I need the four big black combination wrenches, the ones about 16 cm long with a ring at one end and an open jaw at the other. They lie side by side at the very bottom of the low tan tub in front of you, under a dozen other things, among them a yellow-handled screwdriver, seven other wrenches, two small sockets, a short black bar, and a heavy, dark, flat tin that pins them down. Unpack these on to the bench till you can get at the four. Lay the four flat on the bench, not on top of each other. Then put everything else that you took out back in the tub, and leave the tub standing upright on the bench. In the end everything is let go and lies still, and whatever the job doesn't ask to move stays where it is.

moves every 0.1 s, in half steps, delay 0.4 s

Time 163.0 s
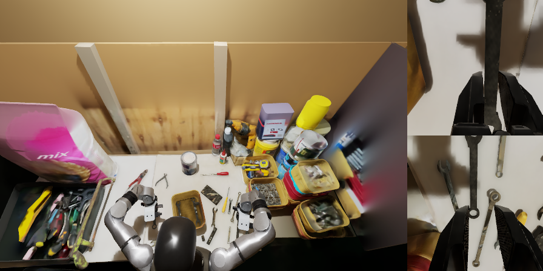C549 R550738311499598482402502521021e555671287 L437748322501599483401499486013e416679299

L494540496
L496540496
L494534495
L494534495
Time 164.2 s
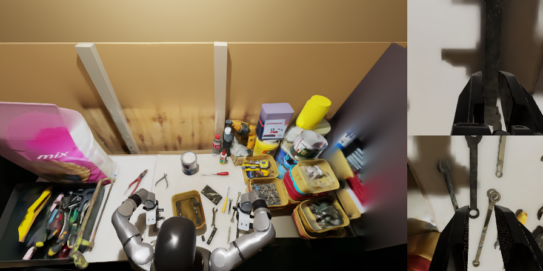C549 R550738311499598482402502521021e555671287 L436762322501599484401499487013e419688302

L495508490498502502506
L495508490
L496504494
L498502496
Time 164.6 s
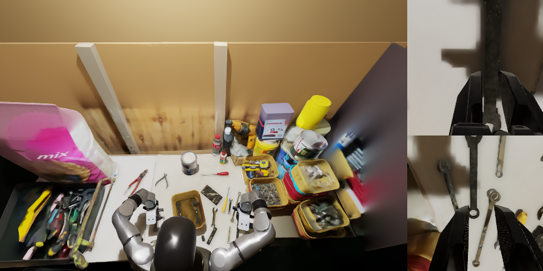C549 R550738311499598482402502521021e555671287 L436763322501599484401499487018e419688302

L496490496
L498478496
L502468498
L506464500
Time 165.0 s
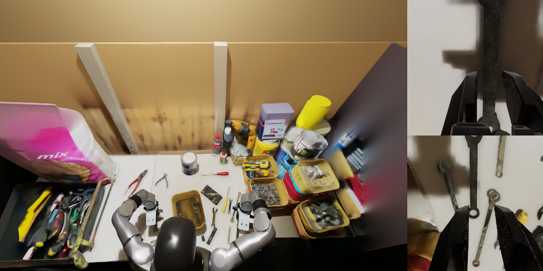C549 R550738311499598482402502521021e555671287 L435764322500599484401498488022e419688302

L506468500
L506468500500500498523
L508468499500498498523
L508466499502498498513
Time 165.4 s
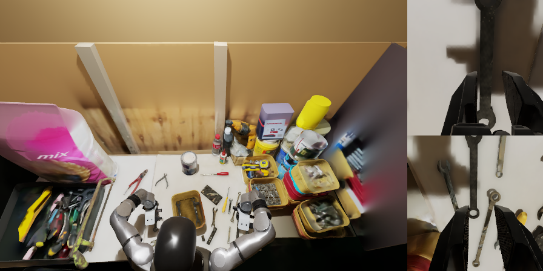C549 R550738311499598482402502521021e555671287 L435759321500599484401497488022e417686301

L510466499
L510466499
L512466501502498498500
L510474499
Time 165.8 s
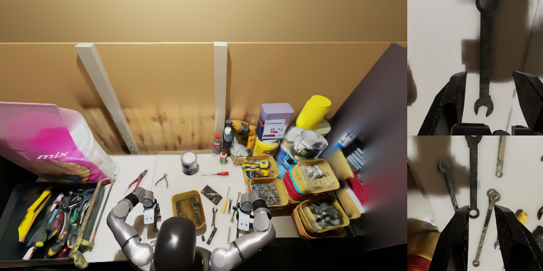C549 R550738311499598482402502521021e555671287 L435755322500599484401498487043e416683300

L516478501
L522478502502498500500
L526474504
L530474504
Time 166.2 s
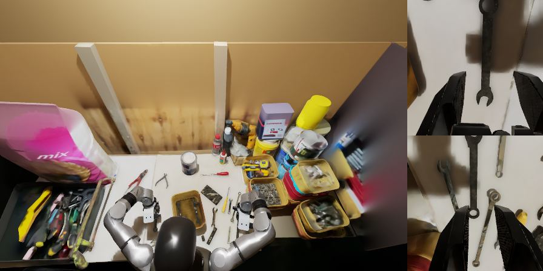C549 R550738311499598482402502521021e555671287 L436749322500599486401498486044e415680298

L528474504502498498500
L522482502
L514490501
L508494501
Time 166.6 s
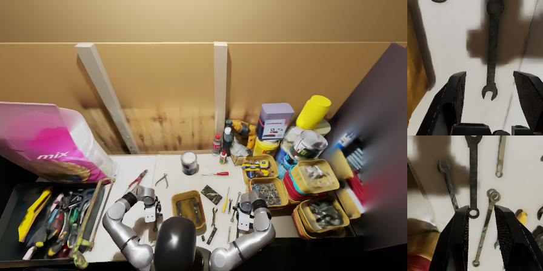C549 R550738311499598482402502521021e555671287 L438745322499599487401497486044e415678298

L506496504
L506496504
L506496504
L506496504
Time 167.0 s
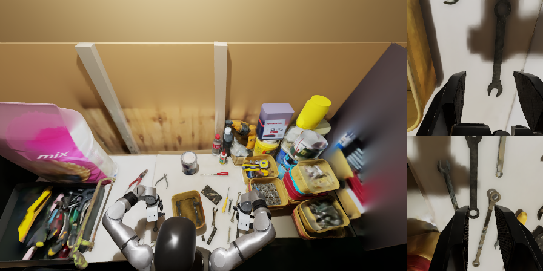C549 R550738311499598482402502521021e555671287 L441743322500599487401498485044e416676298

L504498502
hold
hold
hold
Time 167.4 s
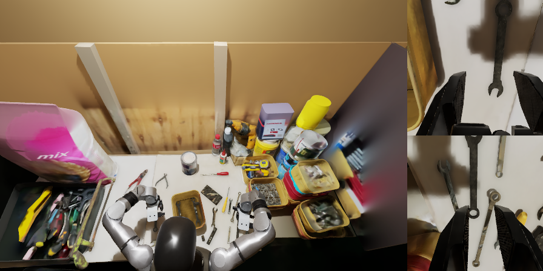C549 R550738311499598482402502521021e555671287 L441743322500599487401498485044e416676298

hold
L512496501
L522492502502498500500
L530490504
L524492502
L524496502502498500500
L528496504
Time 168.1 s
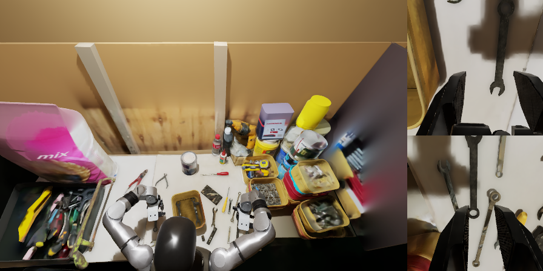C549 R550738311499598482402502521021e555671287 L443742323500599488401498485044e416676298

L534498503
L535498505504498500500
L533496505
L533496505
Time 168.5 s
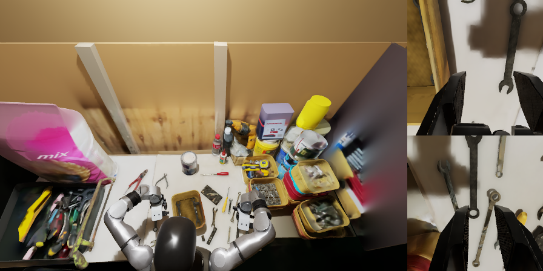C549 R550738311499598482402502521021e555671287 L448741323500599489401499484044e418675300

L531496506502498500500
L531498506
L533498505504496500500
L533498505
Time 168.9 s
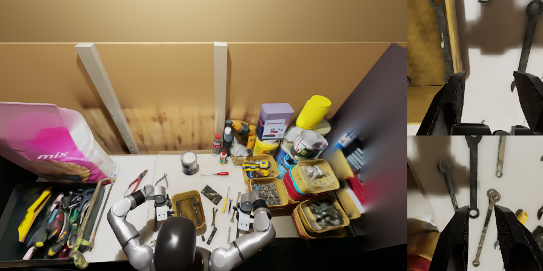C549 R550738311499598482402502521021e555671287 L453740324500600490401499483044e420675302

L533498505
L533498507504498500500
L533498507
L533498509
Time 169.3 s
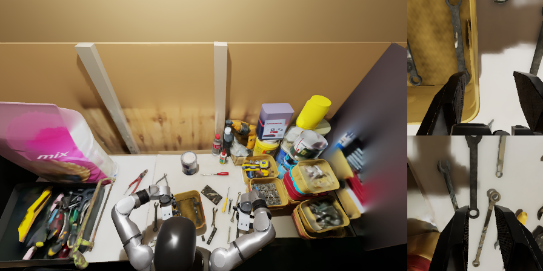C549 R550738311499598482402502521021e555671287 L460740325500600492402499482044e424675304

L535498507504498500500
L533498509504496500500
L531498510504494500500
L533498509
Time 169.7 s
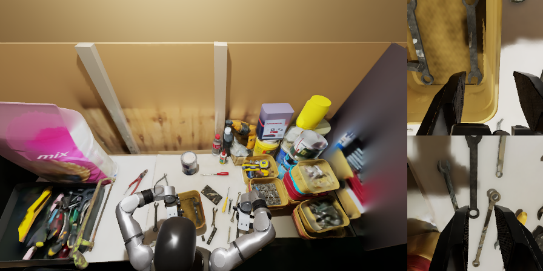C549 R550738311499598482402502521021e555671287 L465740325500600493402499482044e427675306

L533498511504496500500
L533498511506496500500
L531498512506496500500
L531500512506496500500
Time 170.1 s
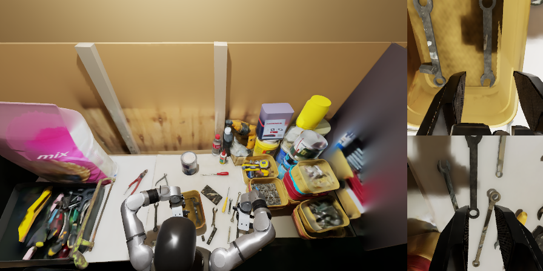C549 R550738311499598482402502521021e555671287 L471741325500600494402499481044e431676308

L531502512
L529502512
L525500512
L521502510504496498500
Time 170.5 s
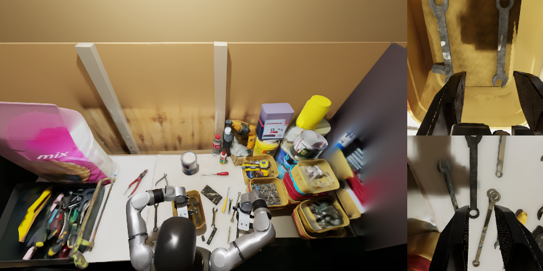C549 R550738311499598482402502521021e555671287 L477741326500600496402499480044e436676310

L519502509
L519504507
L517504507
L515504507502496500500
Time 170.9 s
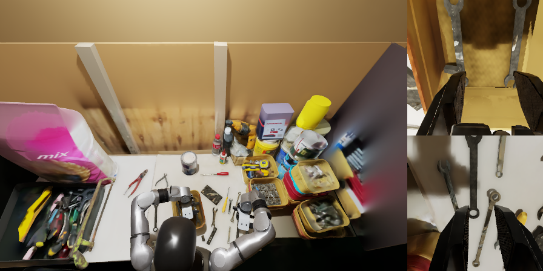C549 R550738311499598482402502521021e555671287 L482742327500600498402500480044e440677311

L510502505
L508504505
L508506505
L508506505
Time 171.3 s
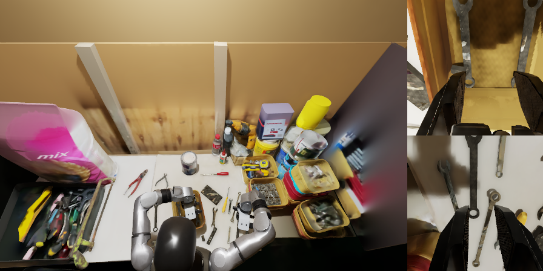C549 R550738311499598482402502521021e555671287 L485742328500600498402500480044e443678312

L506506505
L504506506
L506508505504498500500
L506508505
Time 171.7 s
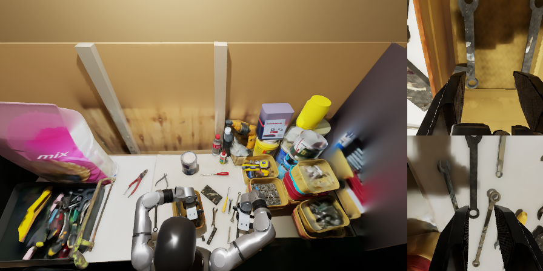C549 R550738311499598482402502521021e555671287 L486743328500600499402500479044e444679312

L504508506
L502508504
L502508506
L503510508
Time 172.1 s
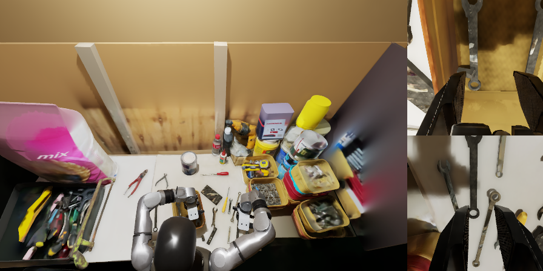C549 R550738311499598482402502521021e555671287 L488744328501600499402500478044e446679312

L503510508
L501508508
L498504506
L496504506
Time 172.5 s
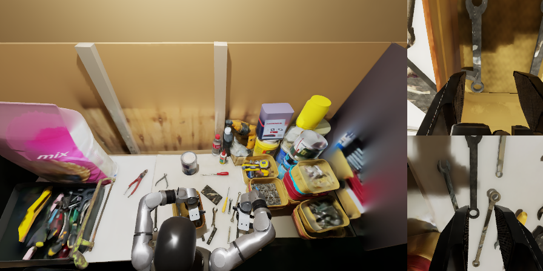C549 R550738311499598482402502521021e555671287 L489745328501600499402501478044e447680312

L496504504
L496502504
L496502504
L498502504
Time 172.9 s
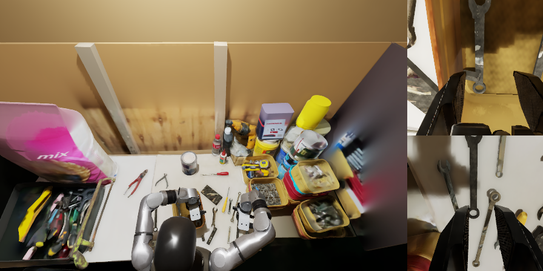C549 R550738311499598482402502521021e555671287 L490746328501600500403501477044e448681312

hold
hold
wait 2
L500512500
L500524500
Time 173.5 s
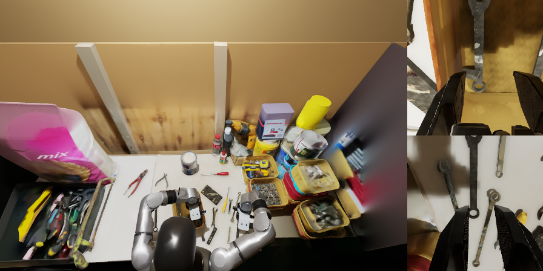C549 R550738311499598482402502521021e555671287 L489746329500600500403500477044e448681312

L500532502
L498532504
L498532504
L498528504
L500528504
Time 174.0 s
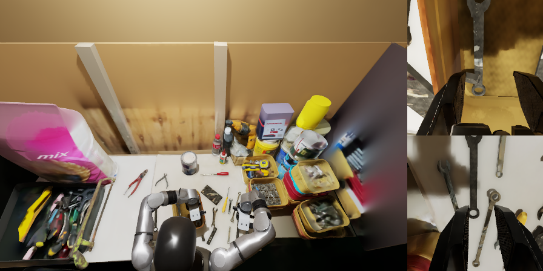C549 R550738311499598482402502521021e555671287 L489749329500600500403500477044e448683312

L500530504
L500532504
L498528504
L498520504
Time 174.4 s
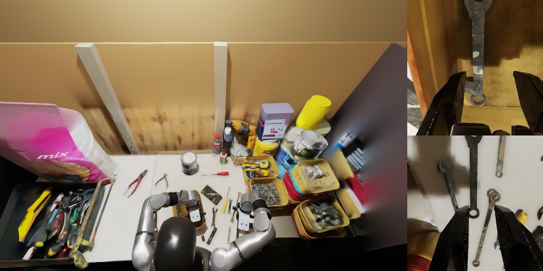C549 R550738311499598482402502521021e555671287 L489755329501600500403500477044e449687312

L498516502
L500516502
L500516502
L498512502
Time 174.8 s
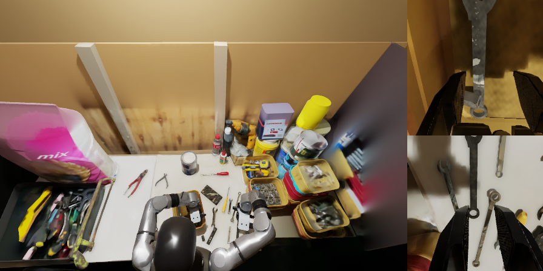C549 R550738311499598482402502521021e555671287 L490760329501600500403501477044e451690312

L498510502
L498506500
L498504500
L496504498500498504500
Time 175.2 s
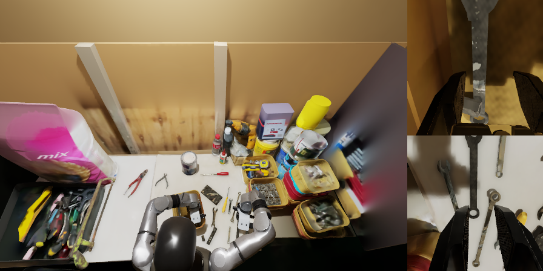C549 R550738311499598482402502521021e555671287 L490763329501600500403501477044e452692312

L492504499499498508500
L479504494498500506500
L469504492
L473504490
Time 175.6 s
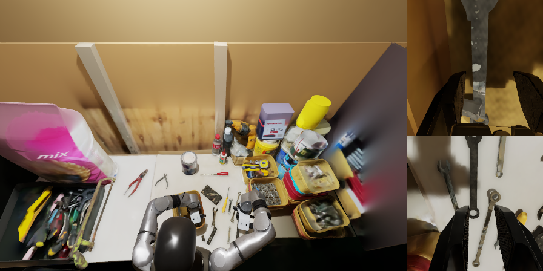C549 R550738311499598482402502521021e555671287 L490763329501600500403501477044e452692312

L483504493500500502462
L492504495500500502462
L500504496500500498475
L504504496500502498494
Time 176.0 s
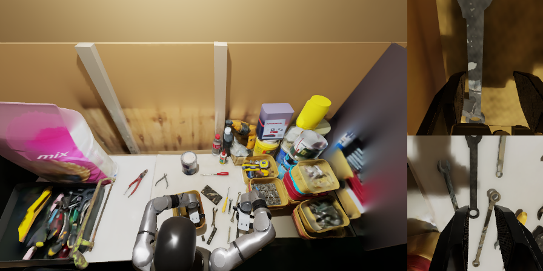C549 R550738311499598482402502521021e555671287 L487763329500600500403500477044e450692312

L504502496500502498494
L504502496500502498494
L504492496
L504480496
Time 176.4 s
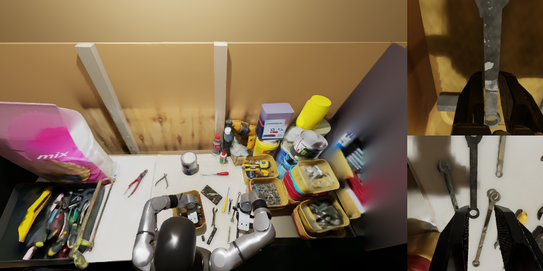C549 R550738311499598482402502521021e555671287 L485763329497600500403497476013e449691312

L500468496
L500464502
L502462500
L504462500
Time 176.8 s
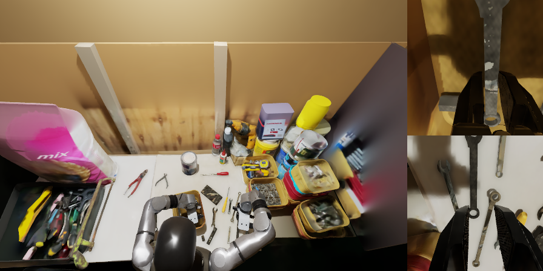C549 R550738311499598482402502521021e555671287 L486763328499600500402499478013e449690312

L504460500
L504460500
L504460500
L502460500
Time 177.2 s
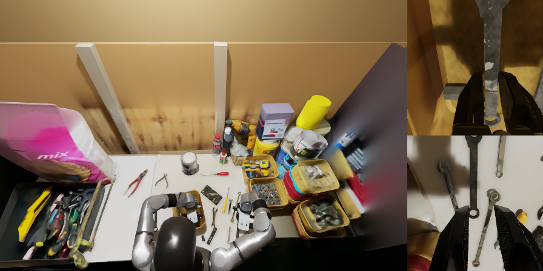C549 R550738311499598482402502521021e555671287 L485758328498600501403498478013e448687312

L504460500
L504460498
L504460498
L504460500
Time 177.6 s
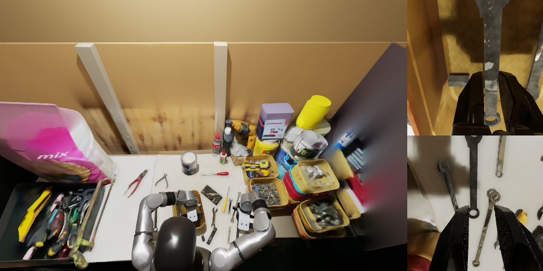C549 R550738311499598482402502521021e555671287 L485752329498600501402498478013e446684312

L504460500
L504458500
L502466498
L504478498
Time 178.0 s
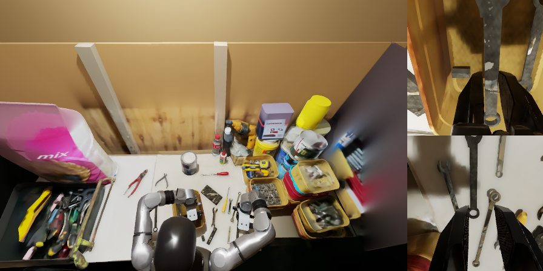C549 R550738311499598482402502521021e555671287 L485747328498600500402498478013e445680312

L504488500
L504490502
L504490502
L504490502
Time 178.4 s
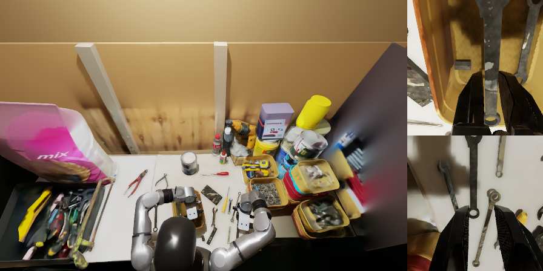C549 R550738311499598482402502521021e555671287 L485741328498600500403498477013e444677312

L504490502
L502492502
L500496502
hold
